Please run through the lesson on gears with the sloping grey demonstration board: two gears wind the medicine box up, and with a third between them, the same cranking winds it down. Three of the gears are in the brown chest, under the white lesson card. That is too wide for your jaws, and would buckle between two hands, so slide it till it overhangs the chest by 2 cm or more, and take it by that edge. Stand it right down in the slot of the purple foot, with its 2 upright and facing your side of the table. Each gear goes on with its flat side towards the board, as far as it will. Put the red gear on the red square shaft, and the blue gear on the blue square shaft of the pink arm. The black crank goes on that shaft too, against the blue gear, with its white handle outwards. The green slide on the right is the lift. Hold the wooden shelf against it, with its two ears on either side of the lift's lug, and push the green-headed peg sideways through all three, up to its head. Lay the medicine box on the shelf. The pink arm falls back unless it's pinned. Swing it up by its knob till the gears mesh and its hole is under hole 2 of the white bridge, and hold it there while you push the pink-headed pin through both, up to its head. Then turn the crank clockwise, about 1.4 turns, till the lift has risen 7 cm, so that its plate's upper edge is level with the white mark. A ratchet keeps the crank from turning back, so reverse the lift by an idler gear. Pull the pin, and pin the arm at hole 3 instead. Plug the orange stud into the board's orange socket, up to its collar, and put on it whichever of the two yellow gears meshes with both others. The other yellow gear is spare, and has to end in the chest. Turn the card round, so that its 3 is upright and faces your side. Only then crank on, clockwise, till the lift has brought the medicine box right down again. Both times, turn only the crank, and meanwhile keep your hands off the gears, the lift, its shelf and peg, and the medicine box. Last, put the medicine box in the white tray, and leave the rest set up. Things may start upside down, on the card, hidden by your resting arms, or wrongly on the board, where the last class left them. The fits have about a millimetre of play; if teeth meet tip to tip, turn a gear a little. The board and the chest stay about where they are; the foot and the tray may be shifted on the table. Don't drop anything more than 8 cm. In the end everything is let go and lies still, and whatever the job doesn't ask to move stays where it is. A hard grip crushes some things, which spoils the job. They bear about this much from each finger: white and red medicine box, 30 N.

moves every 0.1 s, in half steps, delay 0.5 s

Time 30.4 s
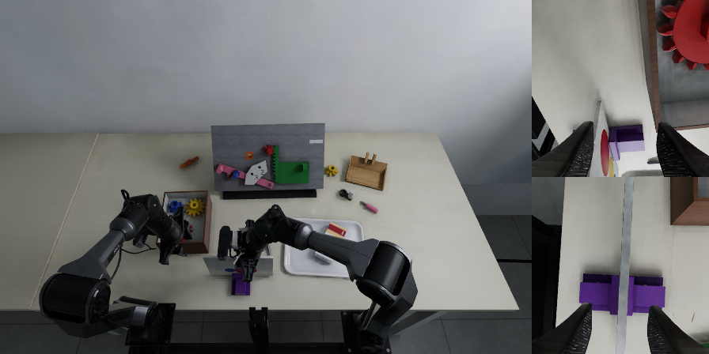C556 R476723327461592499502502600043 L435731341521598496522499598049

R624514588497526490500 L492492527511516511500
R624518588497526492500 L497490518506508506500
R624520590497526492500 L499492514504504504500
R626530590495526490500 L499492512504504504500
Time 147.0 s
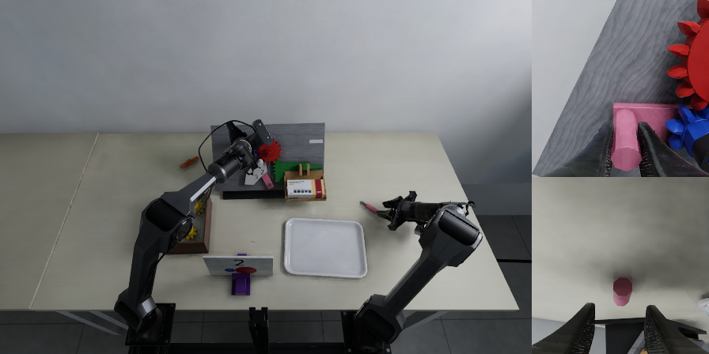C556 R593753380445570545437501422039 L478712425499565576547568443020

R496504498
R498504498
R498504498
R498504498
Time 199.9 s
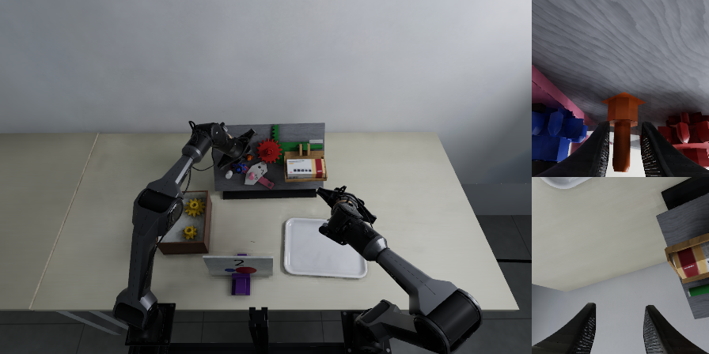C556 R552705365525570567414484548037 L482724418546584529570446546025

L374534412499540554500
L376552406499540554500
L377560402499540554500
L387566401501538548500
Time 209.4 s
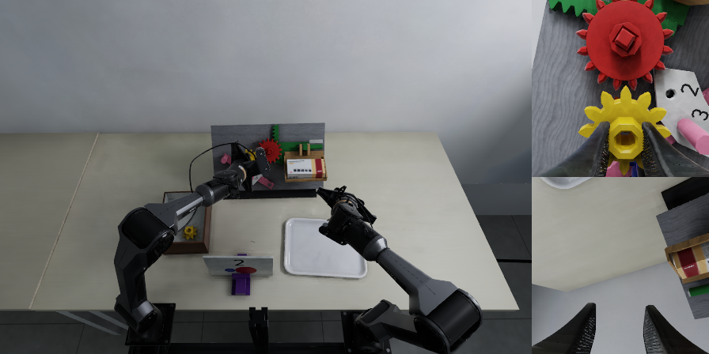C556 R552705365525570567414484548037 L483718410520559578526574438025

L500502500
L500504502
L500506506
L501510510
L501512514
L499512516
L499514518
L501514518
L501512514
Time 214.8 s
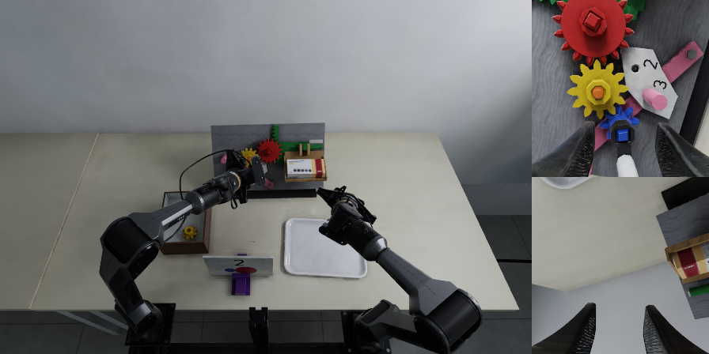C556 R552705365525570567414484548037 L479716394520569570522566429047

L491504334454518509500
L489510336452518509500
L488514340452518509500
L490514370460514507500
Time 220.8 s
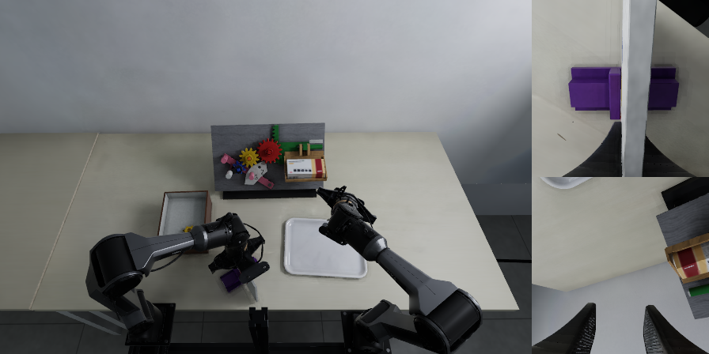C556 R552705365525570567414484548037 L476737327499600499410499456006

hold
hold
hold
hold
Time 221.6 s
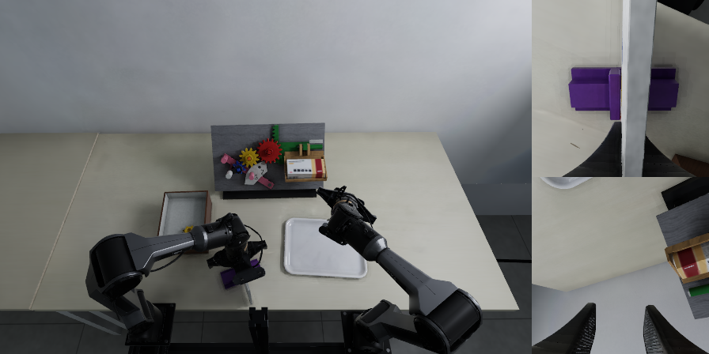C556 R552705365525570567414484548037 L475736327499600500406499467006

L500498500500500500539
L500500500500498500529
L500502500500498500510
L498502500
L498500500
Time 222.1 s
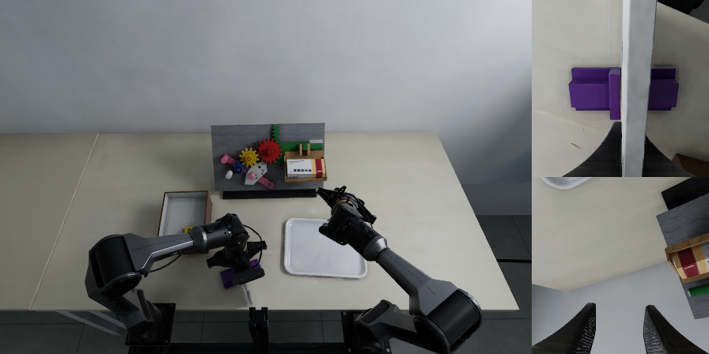C556 R552705365525570567414484548037 L475736327499600500405499468011

L500500500
hold
L500486500
L498470498
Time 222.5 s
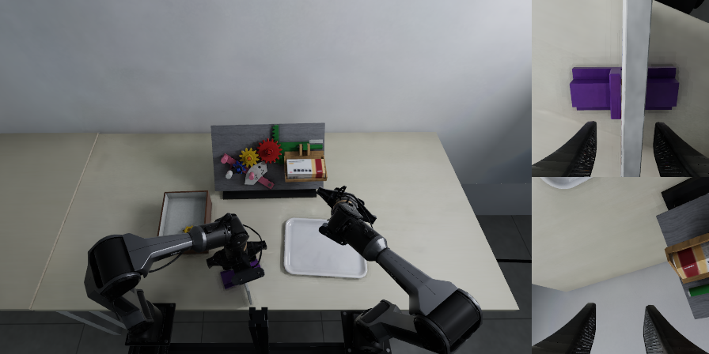C556 R552705365525570567414484548037 L475736327500600500405500468044

L500440500504498494500
L498414500505498490500
L498406500509492481500
L498408500511486477500
L498434500505458480500
L500456500497434482500
L498478502489414487500
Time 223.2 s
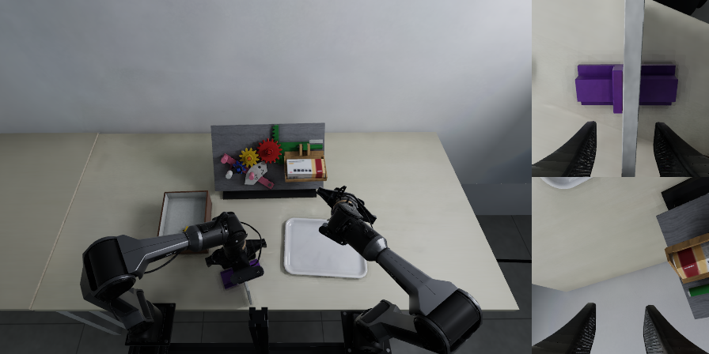C556 R552705365525570567414484548037 L476731327503600502405503468044

L498490502485404489500
L498494502481398489500
L498494504481396489500
L498494502481396489500
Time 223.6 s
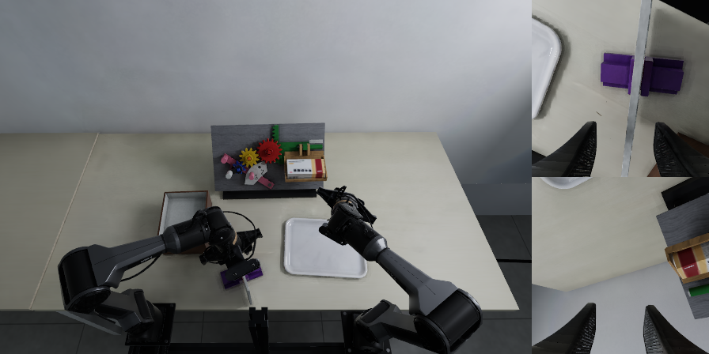C556 R552705365525570567414484548037 L476717327515599508413517453044

L498496502481396489500
L498496502481396489500
L498496500481396489500
L496496500479392489500
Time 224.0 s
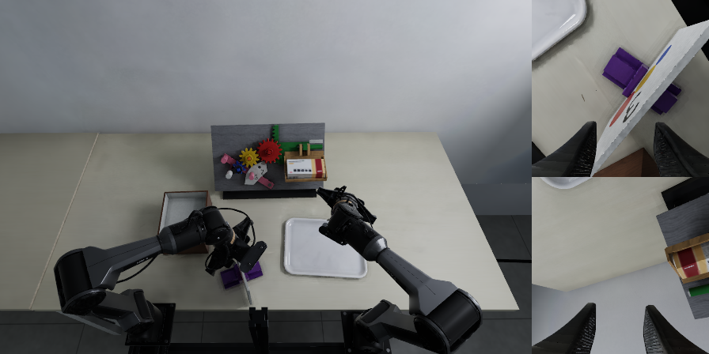C556 R552705365525570567414484548037 L477717327516598509445517418044

L496496500479390489500
L496498500477388489500
L496498500477388489500
L496498498477388489500
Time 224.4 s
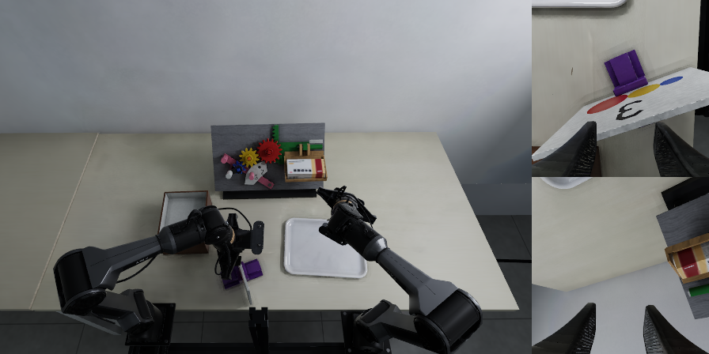C556 R552705365525570567414484548037 L477716328517598510500510400044

L498498498477390489500
L498498498477390489500
L498498498477392489500
L498498498477394491500
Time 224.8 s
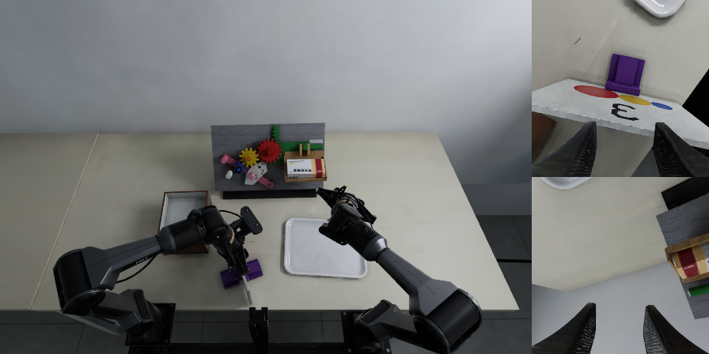C556 R552705365525570567414484548037 L477716329517598510558499418044

L498498498477394491500
L498498498482412493500
L500498500486432495500
L500498500492462497500
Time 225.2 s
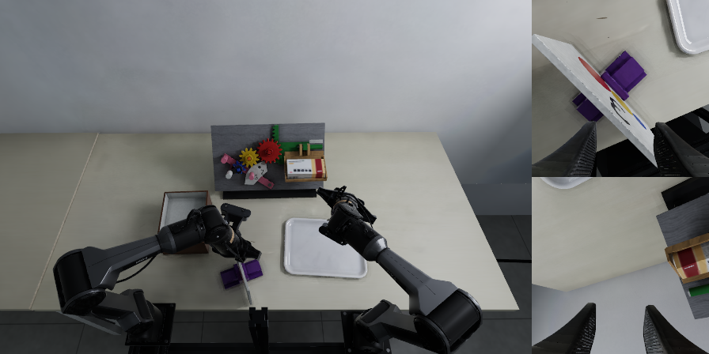C556 R552705365525570567414484548037 L477716329516598510594488467044

L500496500494480498500
L500498500496492500500
hold
hold
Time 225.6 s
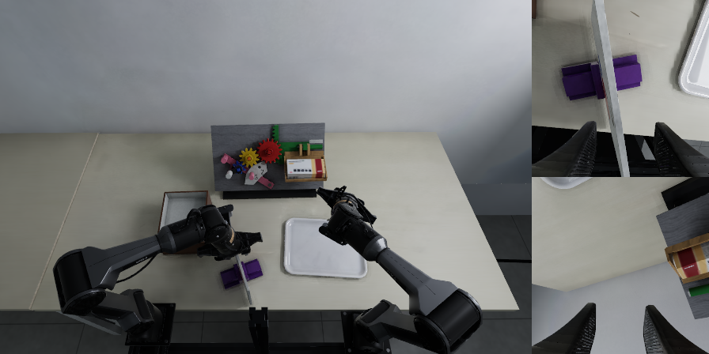C556 R552705365525570567414484548037 L476716329516598510596482521044

hold
hold
hold
hold
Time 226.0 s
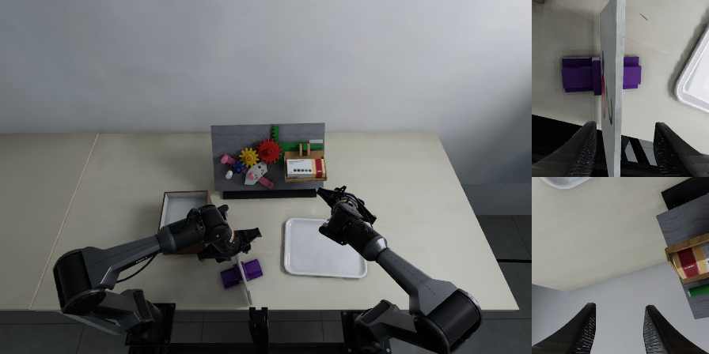C556 R552705365525570567414484548037 L476716329516598510593482533044

hold
hold
hold
hold
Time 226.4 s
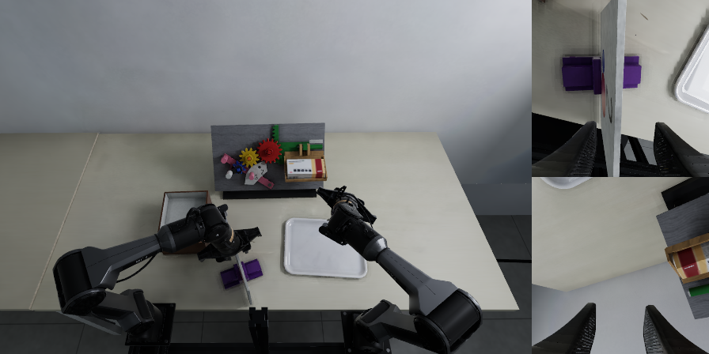C556 R552705365525570567414484548037 L476716329516598509592482533044

hold
hold
L500512498498502506500
L498526498495502510500
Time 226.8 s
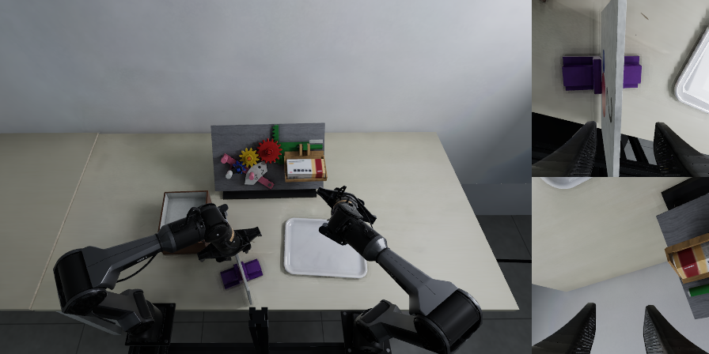C556 R552705365525570567414484548037 L476716329516598509592482534044

L498550496491502519500
L500568498487504523500
L500580496489504521500
L498584498491502517500
L498570498495502508500
L502556498
L504532498
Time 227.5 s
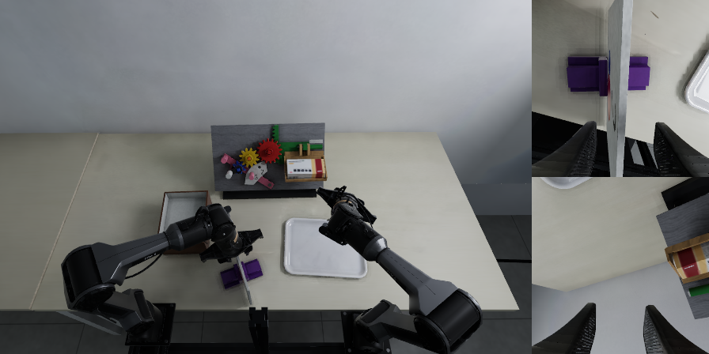C556 R552705365525570567414484548037 L476721329509599505593490534044

L502518498
L502508500
L500506498
L500506498
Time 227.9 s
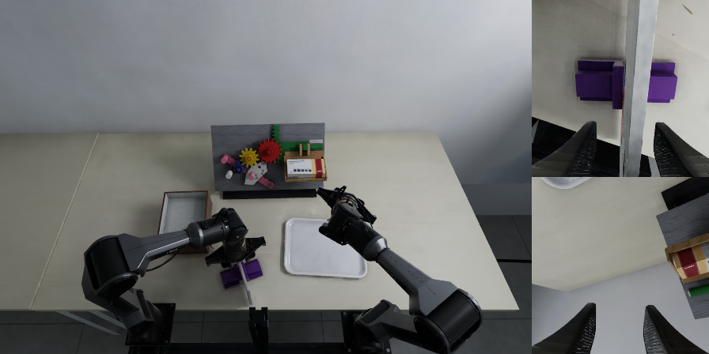C556 R552705365525570567414484548037 L475733329499600499594501535044

L500506498
L502504498
L502502498
L500502498
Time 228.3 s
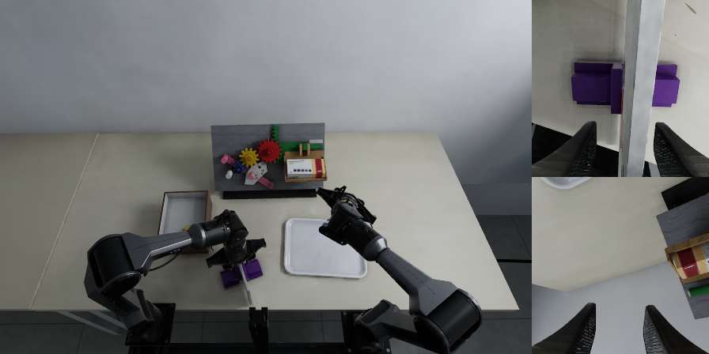C556 R552705365525570567414484548037 L475735329499600499594501535044

hold
hold
hold
hold
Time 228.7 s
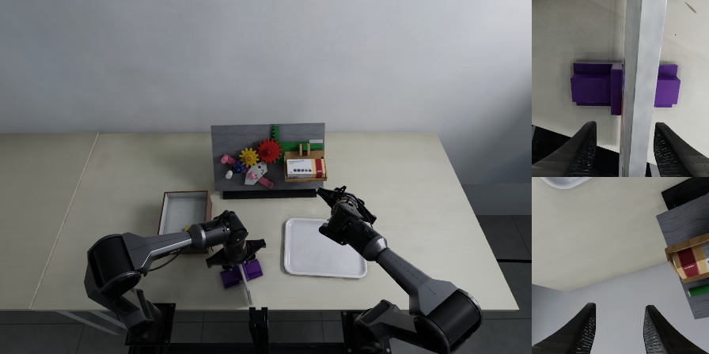C556 R552705365525570567414484548037 L475736329500600499594500534044

L500498500500500500460
L500498502500500500460
L500500500500500502471
L500500500500500500490
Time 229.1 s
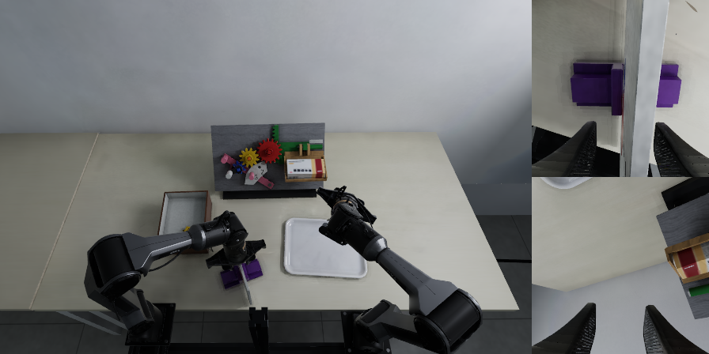C556 R552705365525570567414484548037 L475736329500600499594500534044

L500500500500500500495
L500498502500500500495
L500500502500500502495
L500500502502514502495
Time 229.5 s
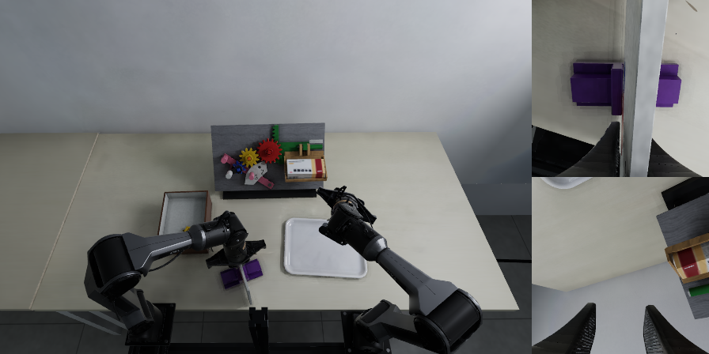C556 R552705365525570567414484548037 L475736329500600499594500534008

L500498502502530500495
L500498502502564500495
L498498502502594502495
L496498502502620502495
L494498502504634502495
L494498504504640502495
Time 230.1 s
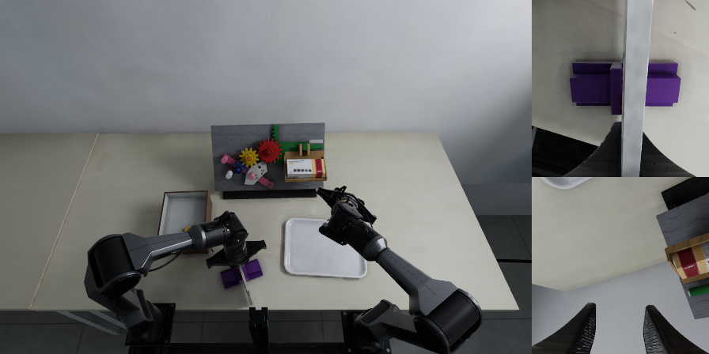C556 R552705365525570567414484548037 L475736328500600499595500531006

L494500504504642502495
L494500506504638502495
L492500507504634504495
L492498507504620504495
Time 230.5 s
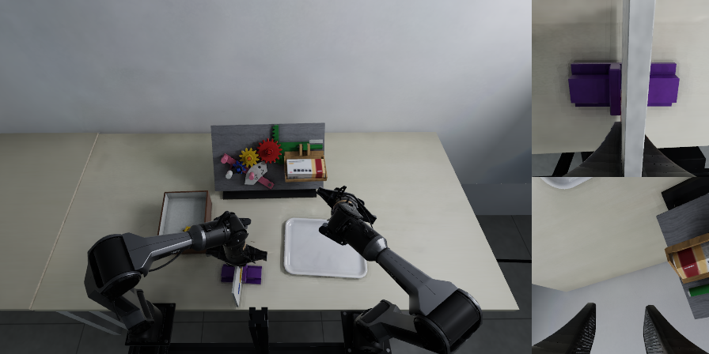C556 R552705365525570567414484548037 L476736328500600499598500481006

L494498506504606502495
L494500506504578502495
L496500506504556502495
L496500504502532502495
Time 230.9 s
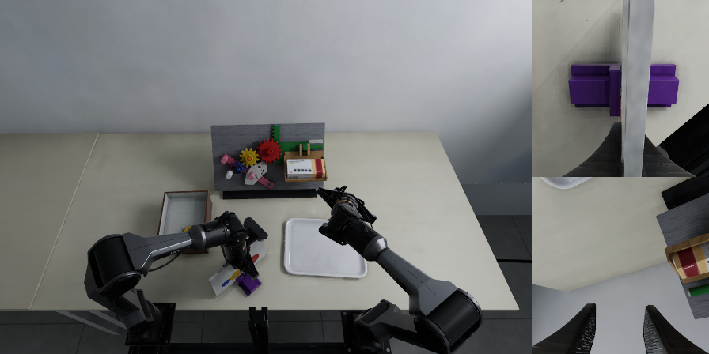C556 R552705365525570567414484548037 L476736328501600499558499418006

L496500504502516502495
L496498506502508502495
L496500504
L496500504
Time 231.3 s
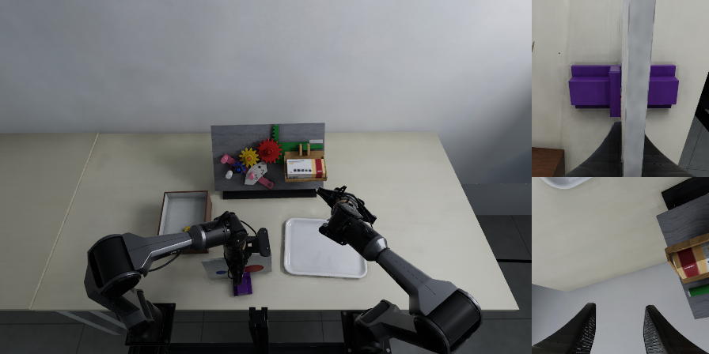C556 R552705365525570567414484548037 L476736327500600499507499400006

L496498504
L496500504
L496500504
L498500504
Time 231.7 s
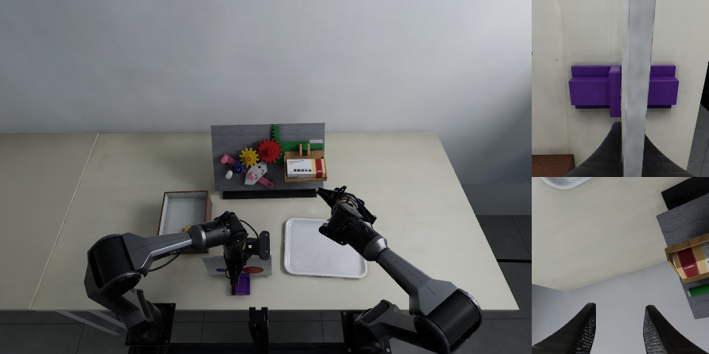C556 R552705365525570567414484548037 L476736327500600499499499400006

hold
hold
hold
hold
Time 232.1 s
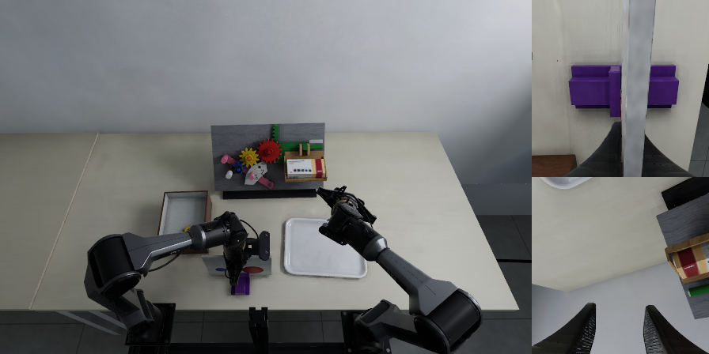C556 R552705365525570567414484548037 L475736328500600499497499400006

L500500500500500500539
L500500500500500500539
L500500500500500498529
L502500498498498498510
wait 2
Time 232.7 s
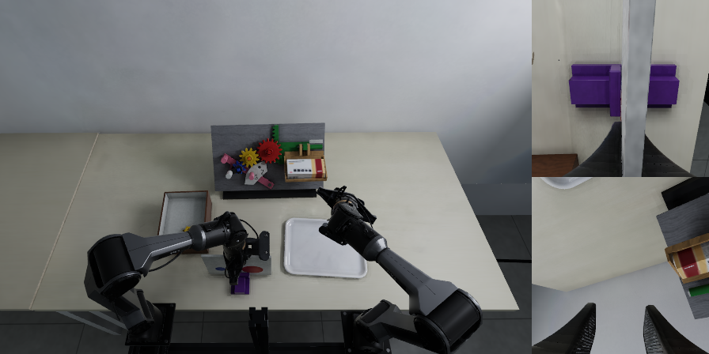C556 R552705365525570567414484548037 L475736328499600500496500400011

hold
hold
L500484498
L500470496
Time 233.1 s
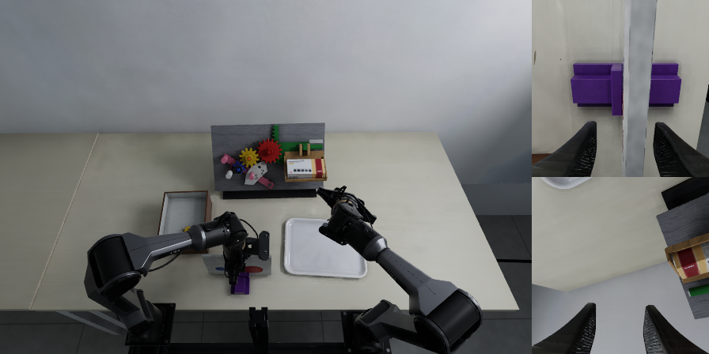C556 R552705365525570567414484548037 L475736328499600501496500400044

L502440498503500492500
L500416498509500485500
L502404500514500475500
L502404502518500471500
L500422526523500480500
L495440550527500490500
L488456595540502505500
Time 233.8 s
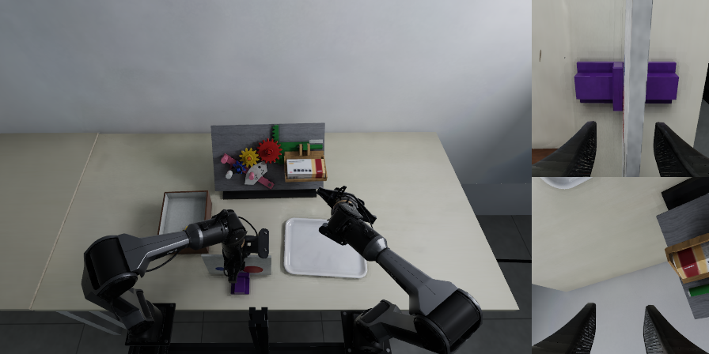C556 R552705365525570567414484548037 L475731329501600501496501400044

L478464630551502517500
L478470654560508524500
L481478664564512528500
L483488667564520532500
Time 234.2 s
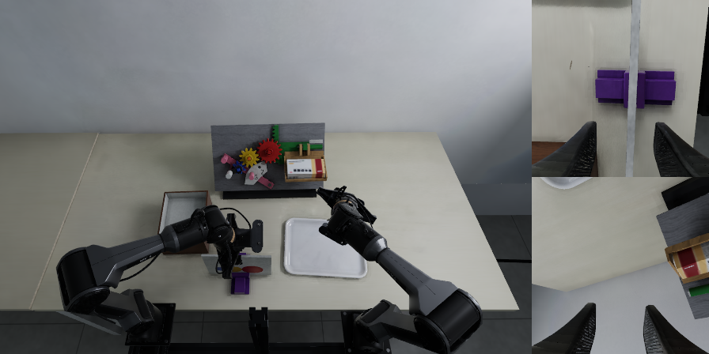C556 R552705365525570567414484548037 L476718330514598511497511401044

L483494667564526534500
L483504663560534536500
L482516657557540538500
L488522623542536533500
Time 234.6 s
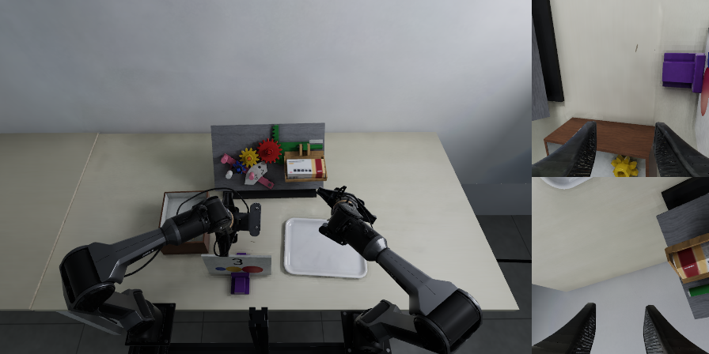C556 R552705365525570567414484548037 L472714349506593535493535407044

L494522593532532526500
L501512550517520515500
L504504524508510505500
L505500508
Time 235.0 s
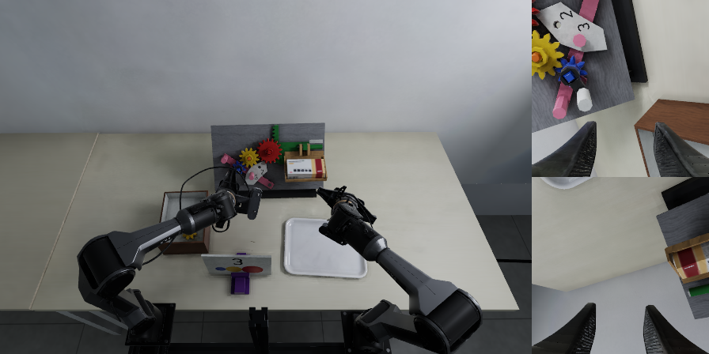C556 R552705365525570567414484548037 L468714376496577564471560426044

L504500504
L504500504
L504500504
L504500502
